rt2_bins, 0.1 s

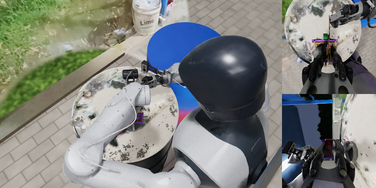R 482 -77 134, 44 90 0, -3 1 -100, 22. L 404 4 220, 38 -32 -87, -65 -76 -1, 9. Camera -13 398 1192, 36 -37 -86, -72 -70 0

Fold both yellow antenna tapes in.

0 127 129 128 128 128 128 255 128 128 128 128 128 128 239
